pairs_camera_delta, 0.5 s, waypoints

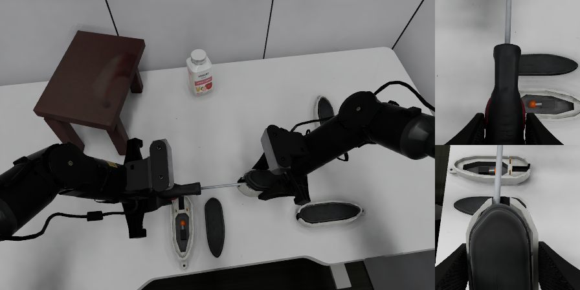R 85 69 604, -61 50 61, -15 -83 53, 50. L -98 85 581, 48 24 84, 11 94 -33, 32. Camera 693, 0 -52 -86

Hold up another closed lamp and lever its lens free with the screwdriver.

R: position x=-1 y=+3 z=+6 rotation rx=-1.3 ry=-5.8 rz=+4.3 grip=-14 | L: position x=-1 y=+5 z=+13 rotation rx=+1.1 ry=+4.0 rz=-3.3 grip=-14
